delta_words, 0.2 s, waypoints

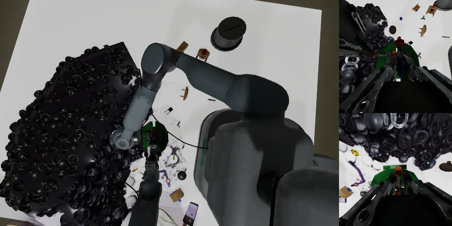R -190 996 -25, 0 100 0, -4 0 100, 15. L -92 964 -43, -3 70 71, 100 0 5, 18. Camera 1187, 0 99 12, 100 0 0

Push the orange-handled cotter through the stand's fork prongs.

R up 1 ccw 1 close 15 L left 3 down 6 tipaway 0 close 18
